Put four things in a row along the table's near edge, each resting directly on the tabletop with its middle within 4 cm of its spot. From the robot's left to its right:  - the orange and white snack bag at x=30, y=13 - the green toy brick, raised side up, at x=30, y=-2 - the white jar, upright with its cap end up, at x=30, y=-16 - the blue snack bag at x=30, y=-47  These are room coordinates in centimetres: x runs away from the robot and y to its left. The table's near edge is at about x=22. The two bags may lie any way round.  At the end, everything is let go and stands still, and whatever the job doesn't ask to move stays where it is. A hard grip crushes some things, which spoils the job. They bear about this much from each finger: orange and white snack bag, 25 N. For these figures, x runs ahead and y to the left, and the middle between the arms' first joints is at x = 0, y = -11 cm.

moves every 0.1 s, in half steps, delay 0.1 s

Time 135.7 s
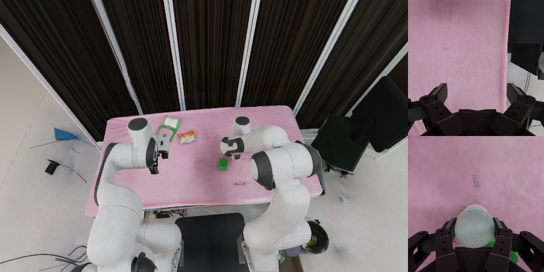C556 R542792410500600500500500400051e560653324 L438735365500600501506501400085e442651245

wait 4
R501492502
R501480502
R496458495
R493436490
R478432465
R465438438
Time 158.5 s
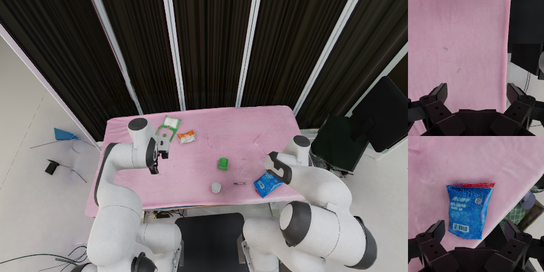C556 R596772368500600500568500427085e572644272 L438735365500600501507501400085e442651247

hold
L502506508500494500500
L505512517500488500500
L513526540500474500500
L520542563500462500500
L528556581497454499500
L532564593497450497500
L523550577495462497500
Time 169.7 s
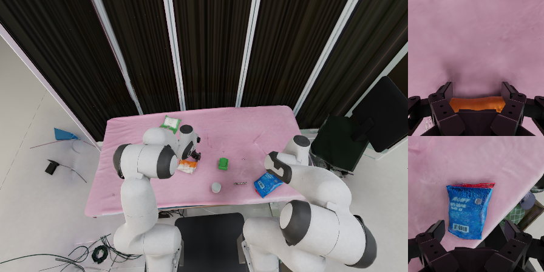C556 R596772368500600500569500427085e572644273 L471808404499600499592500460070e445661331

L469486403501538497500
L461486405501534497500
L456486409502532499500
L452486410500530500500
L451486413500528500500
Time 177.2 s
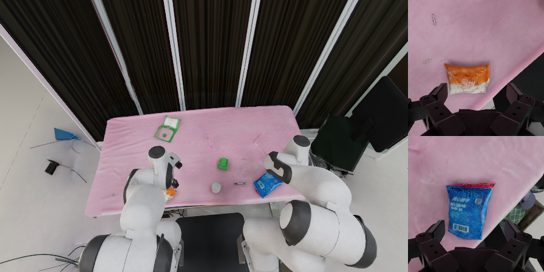C556 R596772368500600500569500427085e572644273 L448774359499600501576502435084e451647260

L599532565497480497500
L604534568497480497500
L605536567496480495500
L607536566496478495500
L605536567496478495500
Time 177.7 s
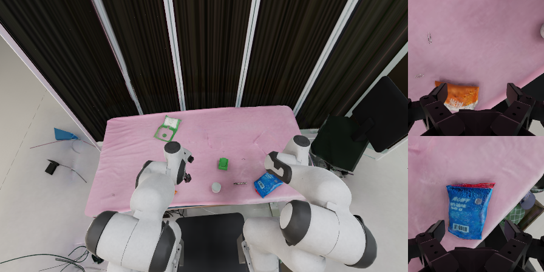C556 R596772368500600500569500427085e572644273 L464776367498600501583502445084e452645272

L602534568497480497500
L598534569497480499500
L597534572497480499500
L597536572497480497500
L598536571499482496500
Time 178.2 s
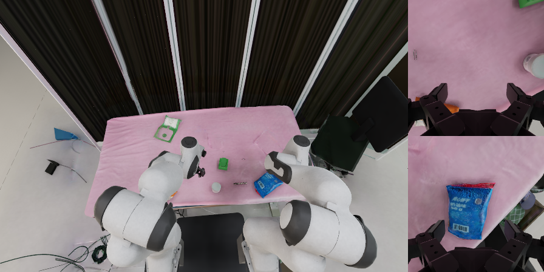C556 R596772368500600500569500427085e572644273 L482779375498600501590502456084e451644288

L601538573498482494500
L601538573498480494500
L605538571498480494500
L609538570498480494500
L611538565496482495500
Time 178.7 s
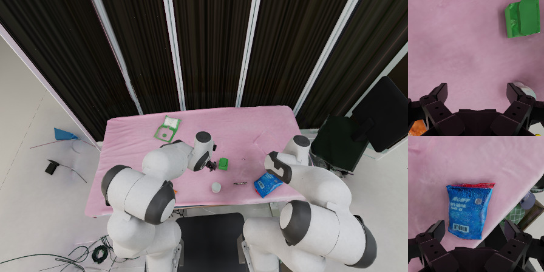C556 R596772368500600500569500427085e572644273 L496782383498600502594503466084e450647303

L609540564496480495500
L602542564495480497500
L590542564495482497500
L570540555496486499500
L558542551497488499500
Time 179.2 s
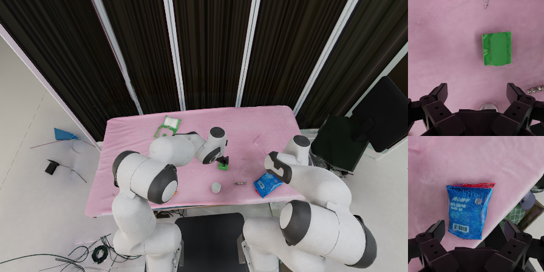C556 R596772368500600500569500427085e572644273 L513784390500600500597500476084e451652317

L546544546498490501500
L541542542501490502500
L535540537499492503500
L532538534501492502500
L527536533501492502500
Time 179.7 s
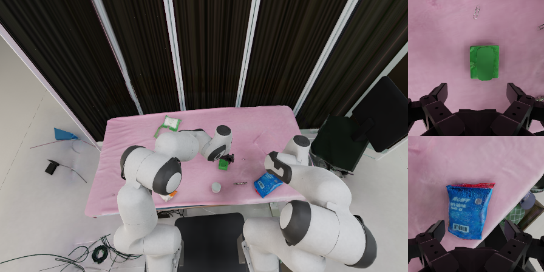C556 R596772368500600500569500427085e572644273 L520788393500600500598500481084e453656324

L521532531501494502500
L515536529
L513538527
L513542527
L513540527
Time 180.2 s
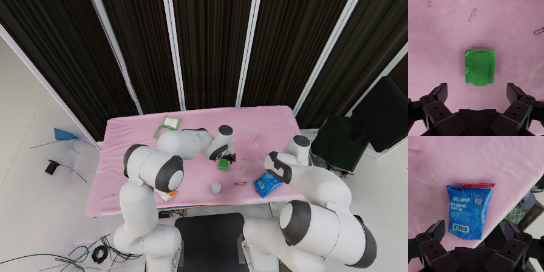C556 R596772368500600500569500427085e572644273 L521790394500600499598500482084e454658326

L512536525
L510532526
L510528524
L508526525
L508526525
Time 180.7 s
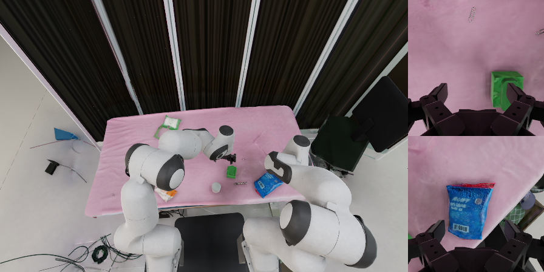C556 R596772368500600500569500427085e572644273 L522791395500600500598500482084e455660328

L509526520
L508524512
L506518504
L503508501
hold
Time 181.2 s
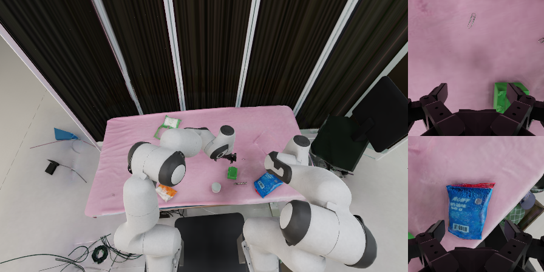C556 R596772368500600500569500427085e572644273 L523795397500600499599500483084e455662331

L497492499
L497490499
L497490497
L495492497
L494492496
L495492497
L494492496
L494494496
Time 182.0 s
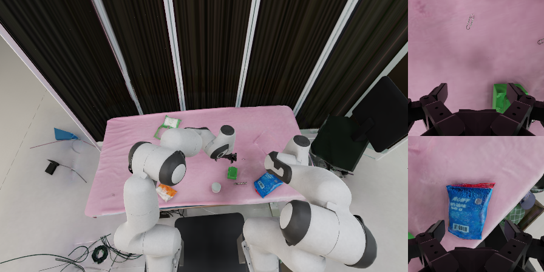C556 R596772368500600500569500427085e572644273 L523794398500600500599500483084e455662332

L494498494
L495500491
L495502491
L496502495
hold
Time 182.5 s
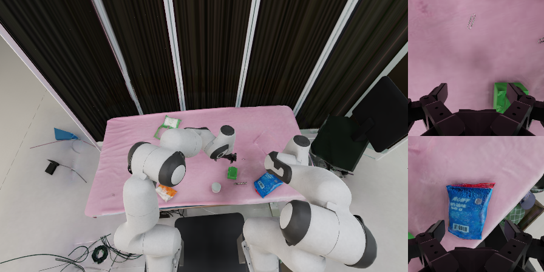C556 R596772368500600500569500427085e572644273 L523794397499600500598501483084e455662331

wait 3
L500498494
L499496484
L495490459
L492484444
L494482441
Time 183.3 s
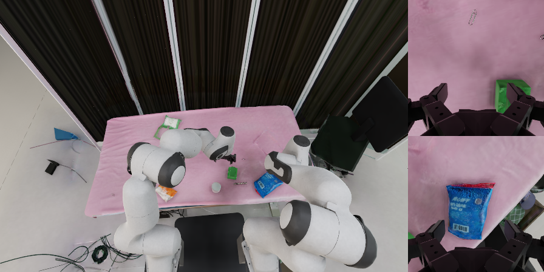C556 R596772368500600500569500427085e572644273 L521794393498600501598502482084e455660328

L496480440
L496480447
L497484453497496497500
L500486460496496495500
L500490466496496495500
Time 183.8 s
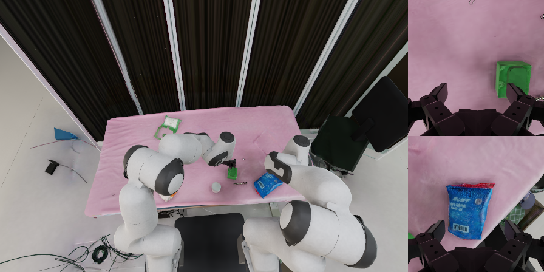C556 R596772368500600500569500427085e572644273 L520791385498600501598502482084e455656322

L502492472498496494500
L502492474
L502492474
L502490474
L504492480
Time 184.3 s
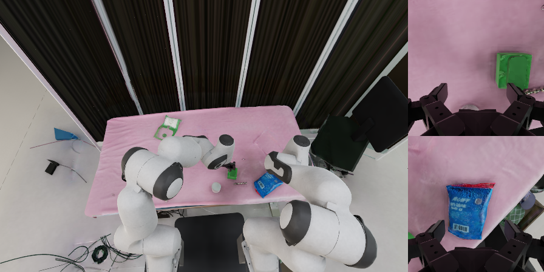C556 R596772368500600500569500427085e572644273 L519791382498600501598502483084e455654319

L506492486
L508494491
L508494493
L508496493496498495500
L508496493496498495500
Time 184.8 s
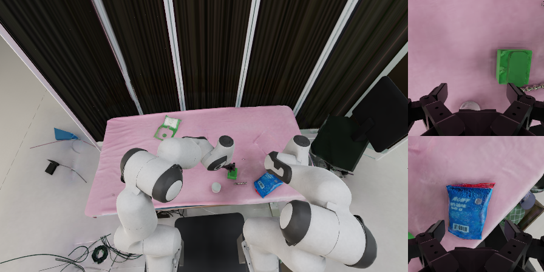C556 R596772368500600500569500427085e572644273 L519790380498600501599502483084e454653318

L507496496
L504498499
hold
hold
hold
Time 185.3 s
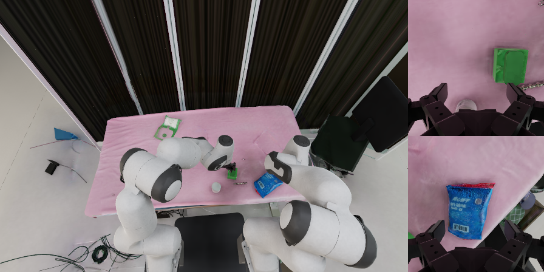C556 R596772368500600500569500427085e572644273 L520790380500600500599500484084e454653318

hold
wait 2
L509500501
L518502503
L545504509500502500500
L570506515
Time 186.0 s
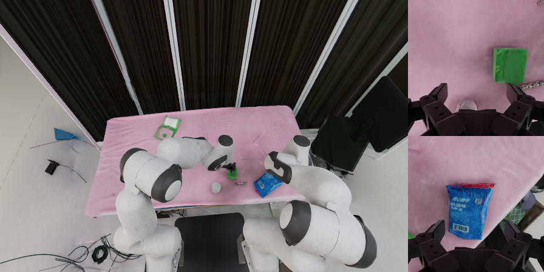C556 R596772368500600500569500427085e572644273 L521789380500600500599500483084e455653318

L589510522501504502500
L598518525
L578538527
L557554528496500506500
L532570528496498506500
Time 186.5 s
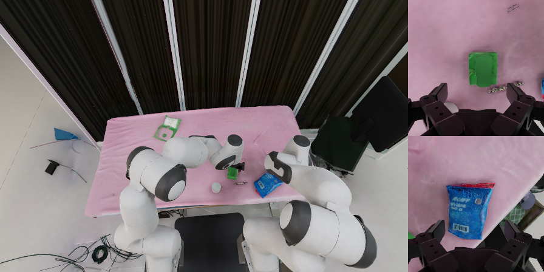C556 R596772368500600500569500427085e572644273 L535789380503600501598497480084e458656322

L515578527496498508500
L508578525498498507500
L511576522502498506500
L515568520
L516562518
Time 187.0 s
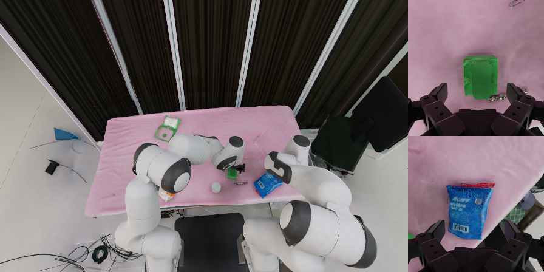C556 R596772368500600500569500427085e572644273 L534797381502600499598498480084e461660327

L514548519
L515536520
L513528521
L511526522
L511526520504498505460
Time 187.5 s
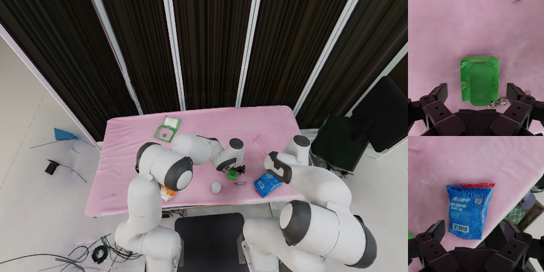C556 R596772368500600500569500427085e572644273 L535800381502600498598498480084e462663329

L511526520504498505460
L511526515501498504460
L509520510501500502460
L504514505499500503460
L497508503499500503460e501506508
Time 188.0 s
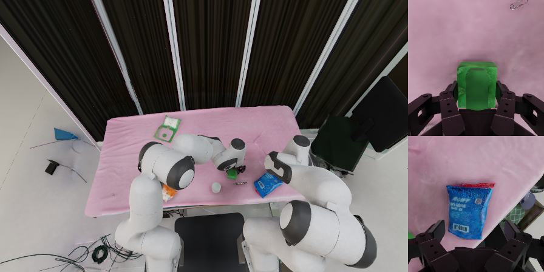C556 R596772368500600500569500427085e572644273 L536802383501600500598499481050e463664331

L497508503499500503460
L496508501
L496508501
L496508501
L496508499
L496500499
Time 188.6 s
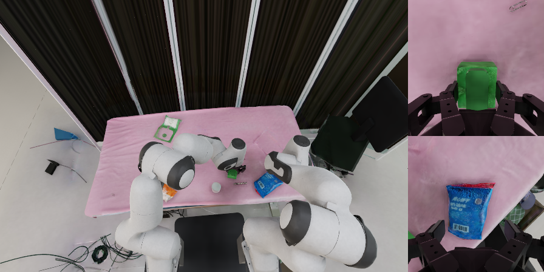C556 R596772368500600500569500427085e572644273 L537802383500600500598500481050e463664331

L495492497
L495472497
L495454497
L497446497
L496442495
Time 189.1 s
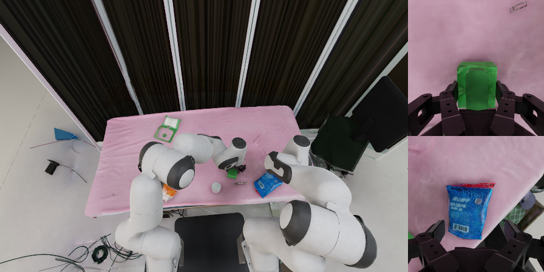C556 R596772368500600500569500427085e572644273 L537800384500600500598500481050e463664331

L491448492
L488456489
L487462487
L489468487
L489470485
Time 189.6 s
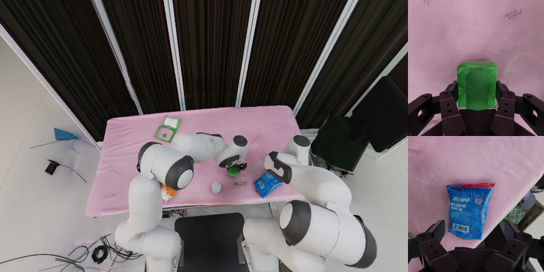C556 R596772368500600500569500427085e572644273 L538797385499600500598501481050e462663330

L489472487
L488476489
L489486491
L491494492
L496502495
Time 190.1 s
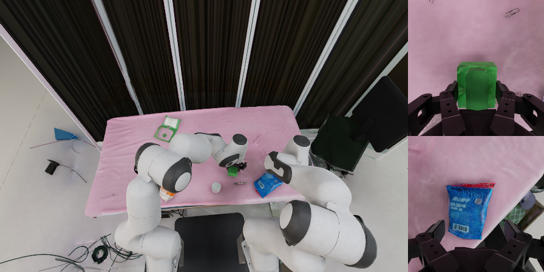C556 R596772368500600500569500427085e572644273 L536793383499600500598501481050e461661327

L501506497
L505506503
L508504504
L508504506
L508504506
L508504506
L508504506
L508504504
L506504504
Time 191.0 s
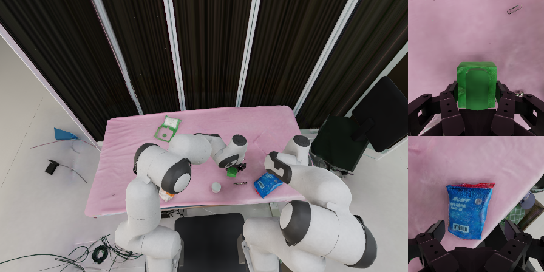C556 R596772368500600500569500427085e572644273 L535793383499600500598501481050e461660327

L506504504
L505504503
L505504503
L503492503
L503480503
L492458496
L478438490500498500490
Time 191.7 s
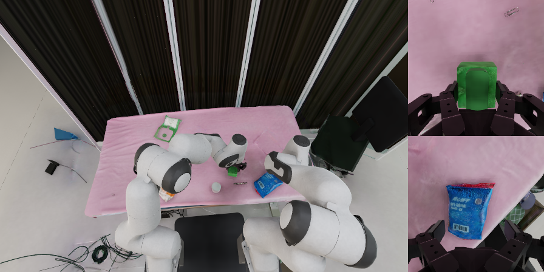C556 R596772368500600500569500427085e572644273 L537793384501600499598499481050e460659326

L447442477501494504490
L413448465502492506490
L395462454502490508490
L381472444503490510490
L379480442505490509490
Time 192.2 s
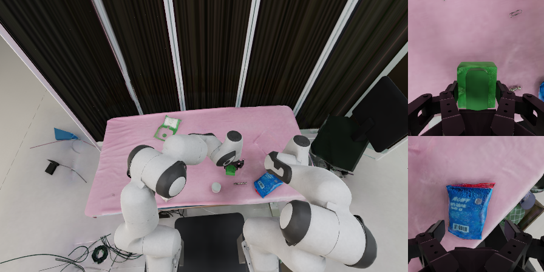C556 R596772368500600500569500427085e572644273 L529787381503600497599497486050e457655320

L379482442506488506490
L403484451506492504490
L401484452506492506490
L398484451506490506490
L391484447506488506490
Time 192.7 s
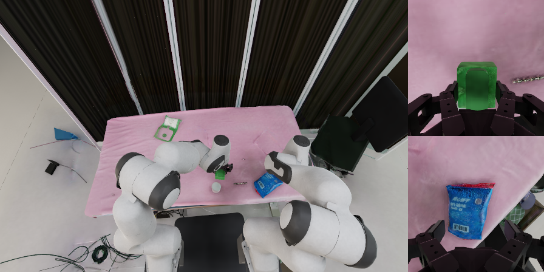C556 R596772368500600500569500427085e572644273 L514787375502600496600498492050e453649309

L406484455508492506490
L399484455508492506490
L397484453508490506490
L387486450508488506490
L403486460508490506490
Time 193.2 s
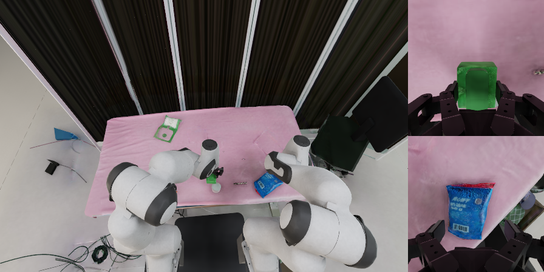C556 R596772368500600500569500427085e572644273 L501786368503600496600497499050e452646298

L401486458508490506490
L398486457508490506490
L400486456508490506490
L395496454508490506490
L394504452508490506490
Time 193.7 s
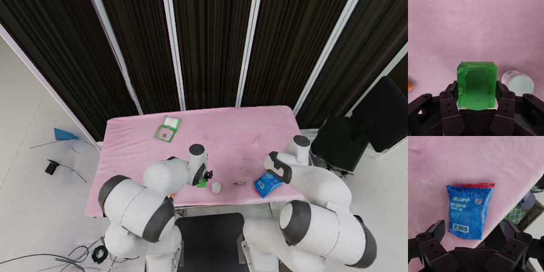C556 R596772368500600500569500427085e572644273 L486787363502600497600498505050e451644289

L418524459506492504490
L442540468506494504490
L465550477505498503490
L480556483
L487560487
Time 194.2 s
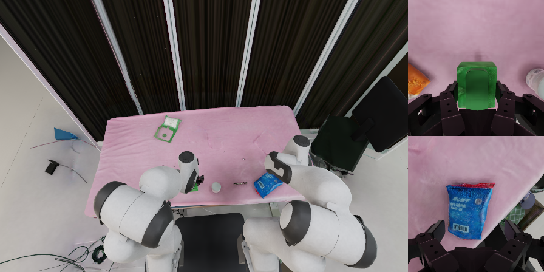C556 R596772368500600500569500427085e572644273 L477792359501600500600498509050e450644288

L490560488
L494552489
L497546490
L498536492
L498530494
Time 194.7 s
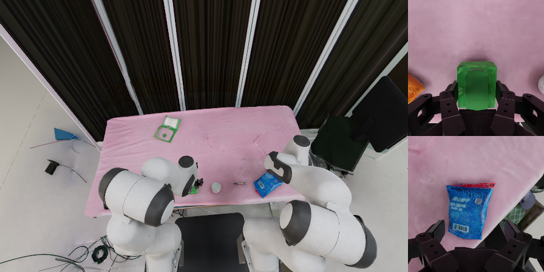C556 R596772368500600500569500427085e572644273 L476801358501600500600499507050e449645299

L498520494
L497514497
L497514497499498503535
L496514495498498501535
L496514495498498501535
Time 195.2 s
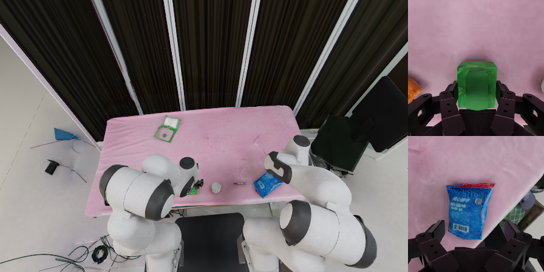C556 R596772368500600500569500427085e572644273 L476802358500600500600500507058e448646302

L496514495498498501527
L497510497498498501514
L497504499
hold
L501496502
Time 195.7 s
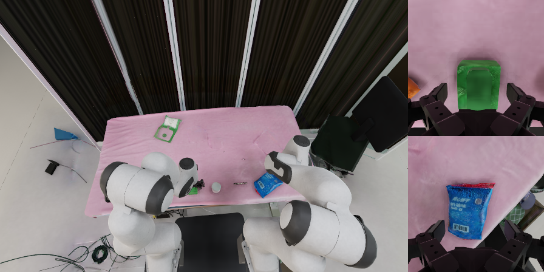C556 R596772368500600500569500427085e572644273 L476804358501600499600500509085e448647304

L501494502
L500496500
L497496499
L497496499
L497496499
L497486499
L497476499
L497448499
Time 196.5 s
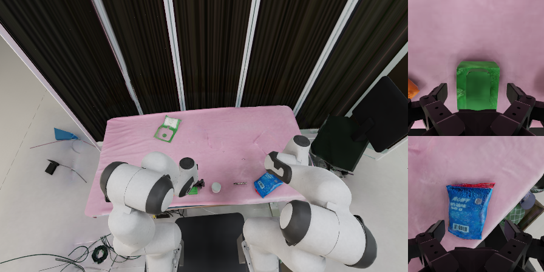C556 R596772368500600500569500427085e572644273 L476804358501600499600499509085e448646302

L497420497
L495382497
L496354495503504503500
L499350492505504503500
L501356489506504500500
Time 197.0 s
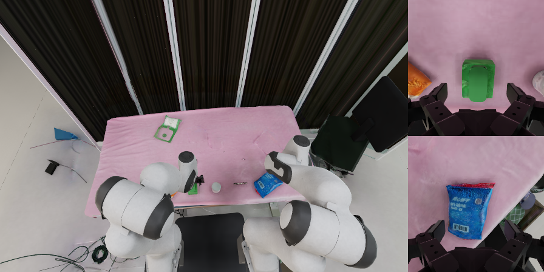C556 R596772368500600500569500427085e572644273 L475788360499600498600501510085e450644285

L503390484506502498500
L505424484
L507458483500502494500
L509482482496502493500
L511494482495502491500
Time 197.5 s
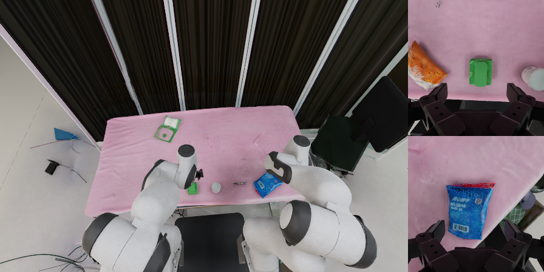C556 R596772368500600500569500427085e572644273 L474774360496600502599504510085e449645265

L513496481495504491500
L513496483495504491500
L513496483496504493500
L512496486498502494500
L507496489
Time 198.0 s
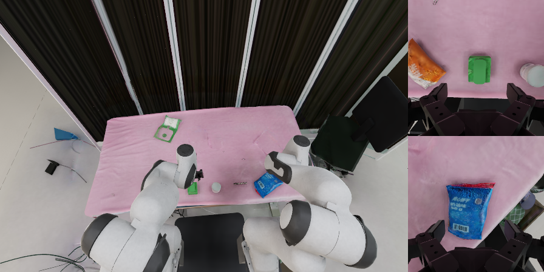C556 R596772368500600500569500427085e572644273 L476774359499600499600501508085e449645264

L502494493
L496496495
L495498497
L495500497
L495502497
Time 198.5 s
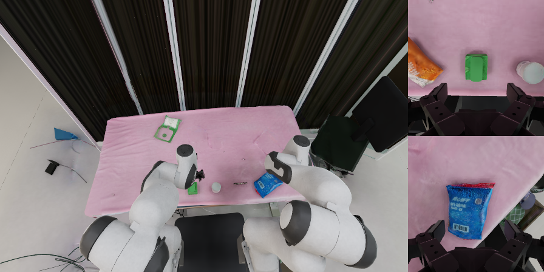C556 R596772368500600500569500427085e572644273 L476773358500600500600500508085e449645263

L497502499
hold
hold
hold
hold
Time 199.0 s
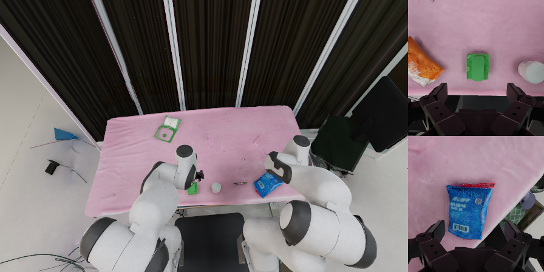C556 R596772368500600500569500427085e572644273 L475773358500600500600500508085e449646262

hold
hold
hold
hold
hold
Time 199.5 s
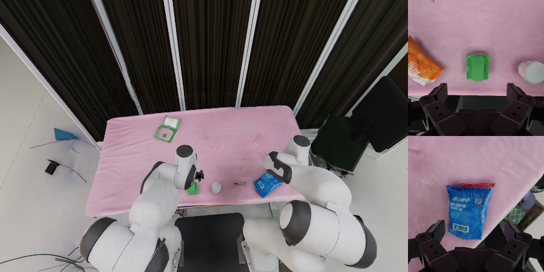C556 R596772368500600500569500427085e572644273 L475773358500600500600500508085e449646262

hold
hold
hold
hold
hold
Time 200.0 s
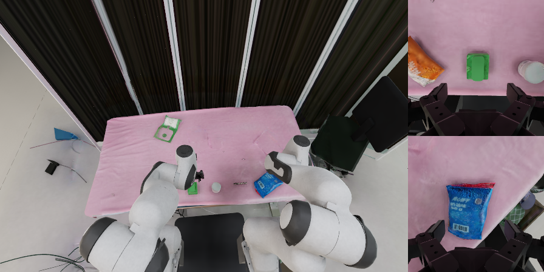C556 R596772368500600500569500427085e572644273 L475773358500600500600500508085e449646262

done
